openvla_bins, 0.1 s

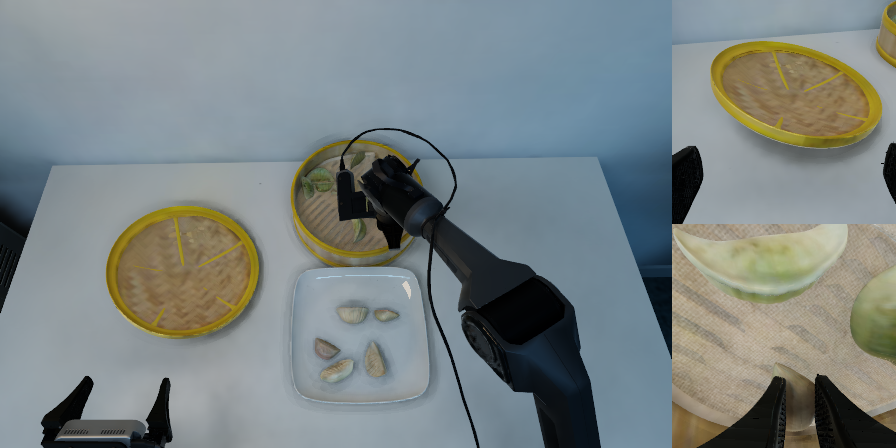R 109 -9 822, 18 23 96, -4 -97 24, 16. L -289 225 589, -1 -66 76, 100 4 4, 99. Camera 773, 0 -46 -89

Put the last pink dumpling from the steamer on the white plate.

129 129 128 128 128 128 29 128 128 128 128 128 128 255
